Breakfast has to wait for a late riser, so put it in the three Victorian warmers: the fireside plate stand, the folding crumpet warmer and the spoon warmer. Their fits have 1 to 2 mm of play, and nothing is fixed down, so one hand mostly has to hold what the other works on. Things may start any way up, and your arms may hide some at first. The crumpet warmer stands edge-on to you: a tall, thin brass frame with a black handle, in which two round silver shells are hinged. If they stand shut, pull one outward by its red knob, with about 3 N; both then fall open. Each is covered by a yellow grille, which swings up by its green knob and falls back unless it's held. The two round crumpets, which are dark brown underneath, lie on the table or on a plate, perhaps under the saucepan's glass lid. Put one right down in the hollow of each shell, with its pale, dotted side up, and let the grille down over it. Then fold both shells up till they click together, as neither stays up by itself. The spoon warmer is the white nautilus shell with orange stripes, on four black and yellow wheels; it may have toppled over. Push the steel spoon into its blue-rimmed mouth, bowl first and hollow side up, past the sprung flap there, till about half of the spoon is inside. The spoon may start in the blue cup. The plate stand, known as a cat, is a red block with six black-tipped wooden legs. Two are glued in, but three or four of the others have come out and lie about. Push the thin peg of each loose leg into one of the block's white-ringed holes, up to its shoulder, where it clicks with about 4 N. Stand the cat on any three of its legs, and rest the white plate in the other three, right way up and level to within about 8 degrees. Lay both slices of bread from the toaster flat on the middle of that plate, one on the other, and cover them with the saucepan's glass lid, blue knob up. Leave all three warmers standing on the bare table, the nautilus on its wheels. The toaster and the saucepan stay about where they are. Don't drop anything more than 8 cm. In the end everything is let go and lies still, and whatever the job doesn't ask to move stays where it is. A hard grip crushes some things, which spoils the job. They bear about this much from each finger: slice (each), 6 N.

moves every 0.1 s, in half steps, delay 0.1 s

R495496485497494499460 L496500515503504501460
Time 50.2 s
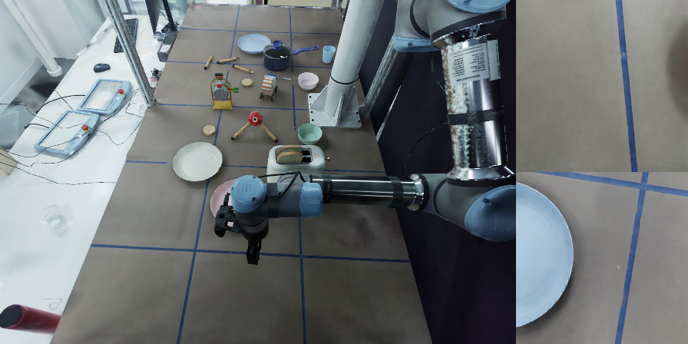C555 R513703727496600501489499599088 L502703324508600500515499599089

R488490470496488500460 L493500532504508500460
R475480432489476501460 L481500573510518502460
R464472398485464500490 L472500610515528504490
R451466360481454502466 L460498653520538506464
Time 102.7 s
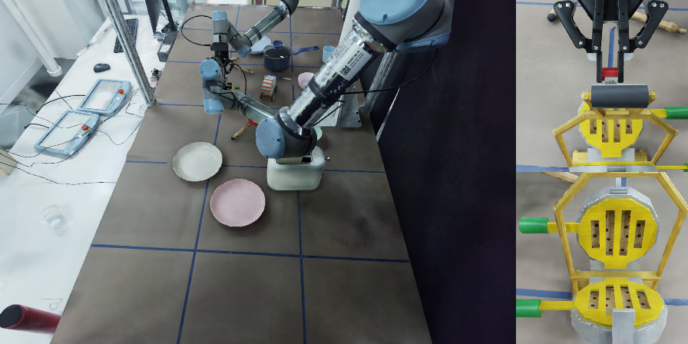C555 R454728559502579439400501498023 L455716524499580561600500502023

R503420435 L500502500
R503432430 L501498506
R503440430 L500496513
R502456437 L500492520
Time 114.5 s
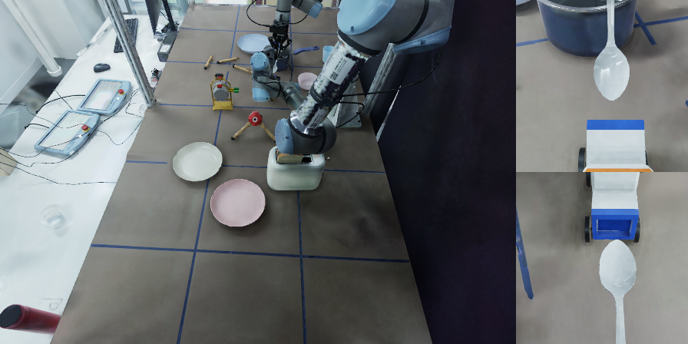C555 R531719603495598483404500529010 L517731560518578560596500471048

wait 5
R500502496
R498502492503500501490
R498504486503500503490
R496506482506500504490
R494508478
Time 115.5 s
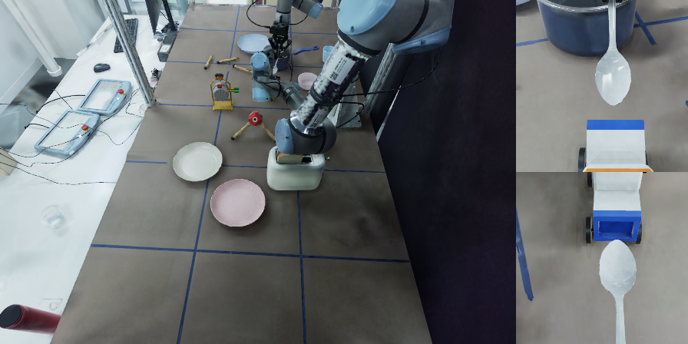C555 R531720602494599484404499529010 L517731560518578560596500471048

R493510475
R491510471
R491512471
R490512469
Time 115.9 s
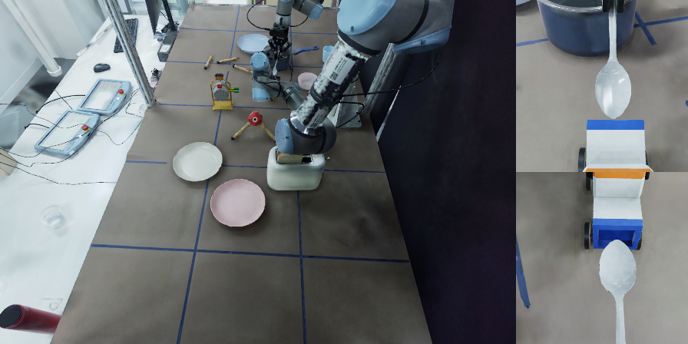C555 R530721599493599486404498529010 L517731560518578560596500471048

R490514469
R491514467
R491512467
R491512467
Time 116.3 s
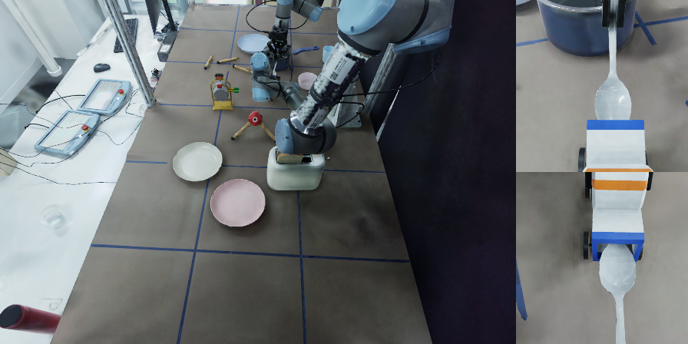C555 R529722595493599486404498529010 L517731560518578560596500471048

R489512467
R490512469
R490514469
R489514467
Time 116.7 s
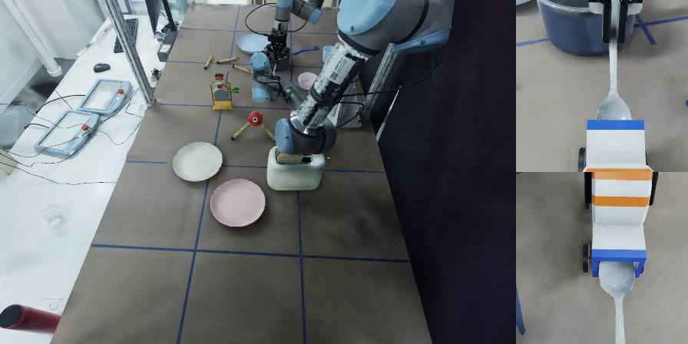C555 R527724591493599486404498529010 L517731560518578560596500471048

R490516465
R489516463
R489516461
R488518459
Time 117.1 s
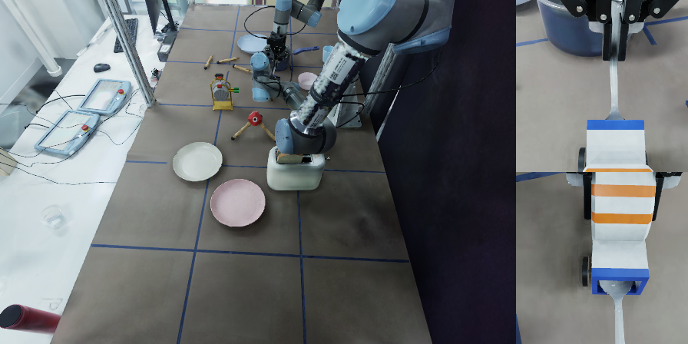C555 R526726587493599486404498529010 L517731560518578560596500471048

R488518459
R488516459
R487516462
R489514466
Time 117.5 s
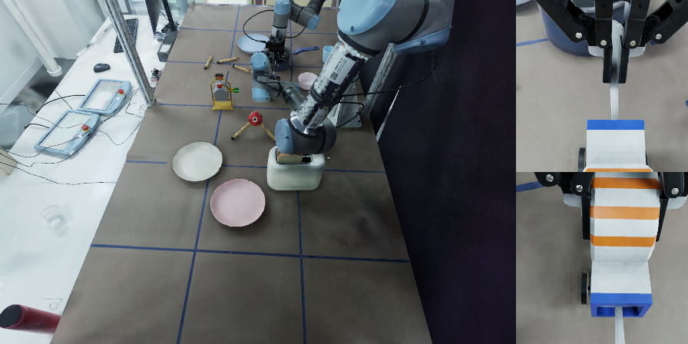C555 R525728582493599486404498529010 L517731560518578560596500471048

R490512469
R494508477
R495506485
R498502490
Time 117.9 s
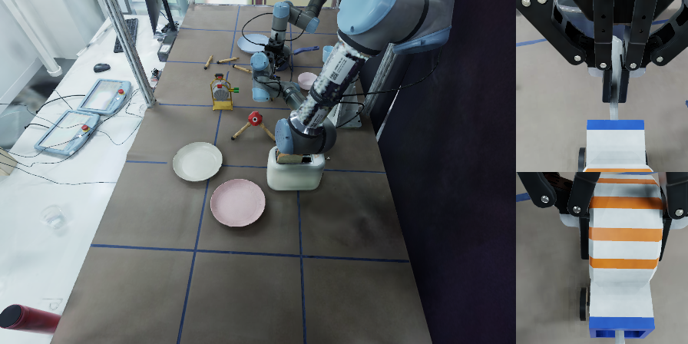C555 R524729579493599486404498529010 L517731560518578560596500471048

R498502496
hold
hold
hold
R499500498500500500530 L500500500500500500527
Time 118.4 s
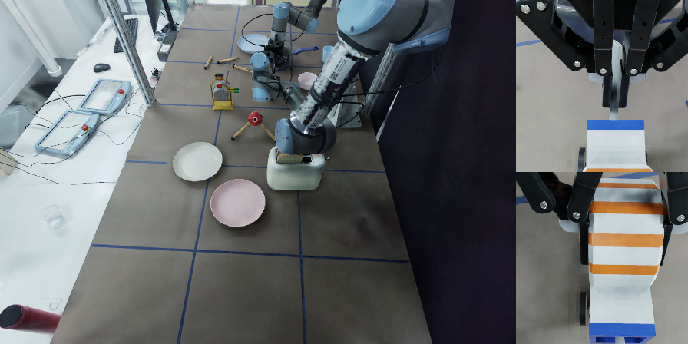C555 R524730579493599486404498529010 L517731560518578560596500471048

R500500500500500500530 L499500498500500500527
R500498500500500500530 L500500500500500500527
R500498500500500500530 L500500500500500500527
R500492500500500500520 L498496496500500500526
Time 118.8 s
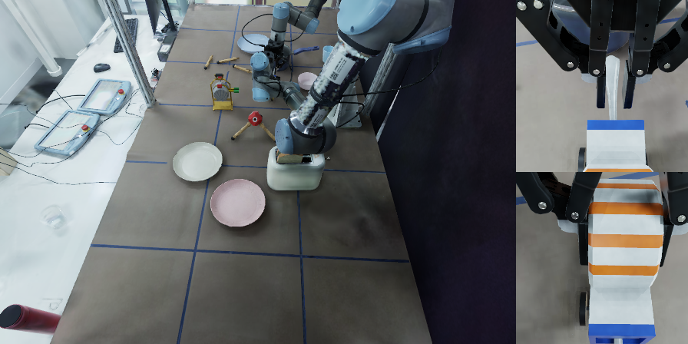C555 R524730579493599486404498529033 L517731560518578560596500471066

R501486502500500500506 L497492495500500500510
R502468504 L494478483
R503454505 L488466470
R486436517503516497500 L483446453
